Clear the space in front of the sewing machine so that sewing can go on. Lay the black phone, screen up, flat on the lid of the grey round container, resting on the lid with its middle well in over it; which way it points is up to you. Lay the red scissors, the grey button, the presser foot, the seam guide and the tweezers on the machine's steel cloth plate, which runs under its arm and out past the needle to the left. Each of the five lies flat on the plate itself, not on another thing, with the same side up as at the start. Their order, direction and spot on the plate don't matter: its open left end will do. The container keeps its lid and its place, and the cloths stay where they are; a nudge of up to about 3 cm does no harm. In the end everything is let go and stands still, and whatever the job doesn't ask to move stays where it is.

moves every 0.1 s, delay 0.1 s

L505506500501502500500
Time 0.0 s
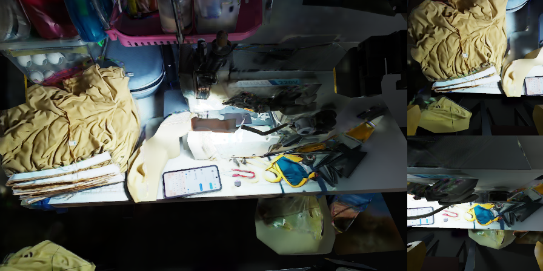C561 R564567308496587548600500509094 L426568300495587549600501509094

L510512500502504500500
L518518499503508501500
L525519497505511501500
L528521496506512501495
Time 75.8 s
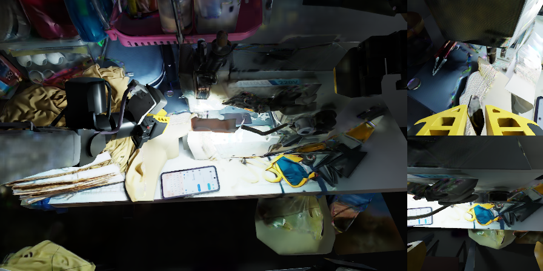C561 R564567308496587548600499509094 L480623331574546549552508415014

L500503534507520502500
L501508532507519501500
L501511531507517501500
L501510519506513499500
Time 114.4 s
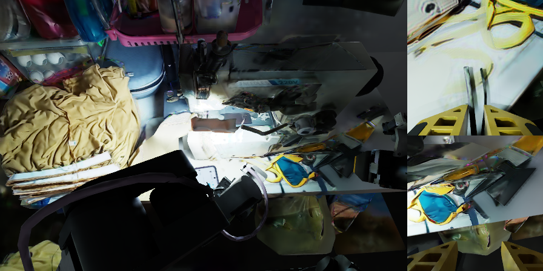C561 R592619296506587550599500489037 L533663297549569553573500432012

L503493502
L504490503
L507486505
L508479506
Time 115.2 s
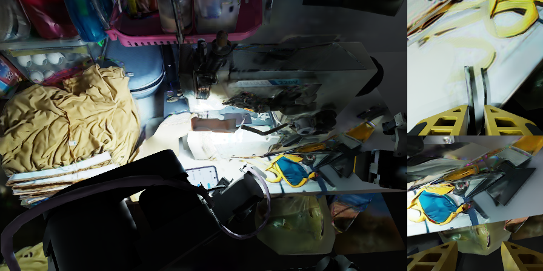C561 R592619296506587550599500489037 L531663296545574550573502432012

L514475509504500493500
L514475509504500493500
L514475509504500493500
L513477509504500493500
L511482508503500494500
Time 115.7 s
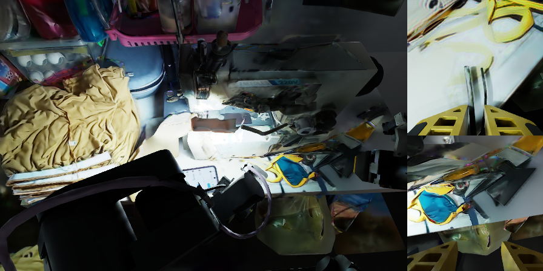C561 R592619296506587550599500489037 L531661296546573551573501432012

L508488506502500496500
L506492505502500497500
L506493505
L505495504
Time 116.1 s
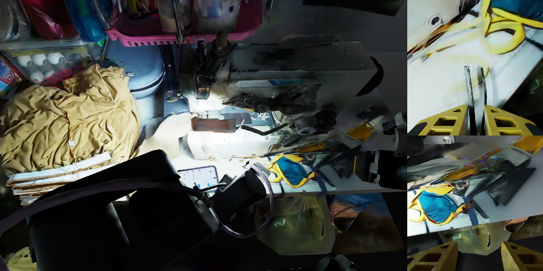C561 R592619296506587550599500489037 L533658297549571552573500432012

L503497503
L501499502
hold
hold
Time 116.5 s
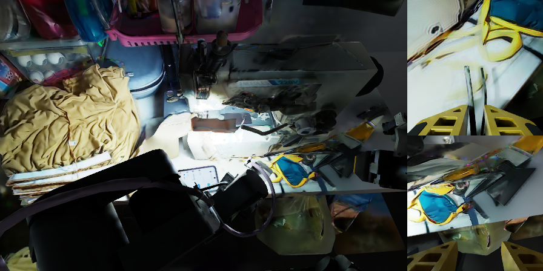C561 R592619296506587550599500489037 L534657298550569552573499432012

L494496500501501500500
L489493501502502500500
L477487500503504499500
L464488499503506501500
L450487499504508502500
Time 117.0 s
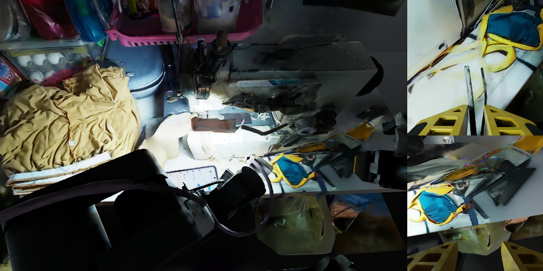C561 R592619296506587550599500489037 L533651299554565554572498430012

L445484499506511501500
L447486497506512501500
L453490495506514502500
L461496492504514503500
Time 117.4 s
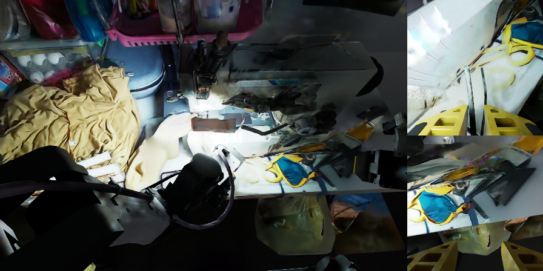C561 R592619296506587550599500489037 L517641303559558557569501427012

L462497492504515502500
L462496493504515501500
L467498492503515501500
L470497493502516501500
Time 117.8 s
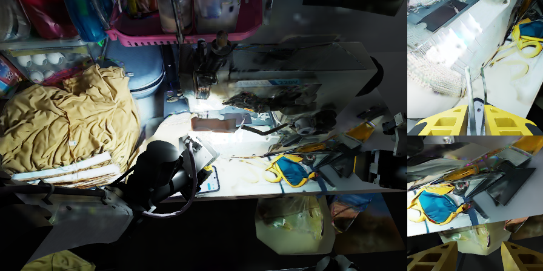C561 R592619296506587550599500489037 L504635306564552556563506422012

L469497494501517502500
L469494496502517501500
L475487504504519500500
L480481513506520500500
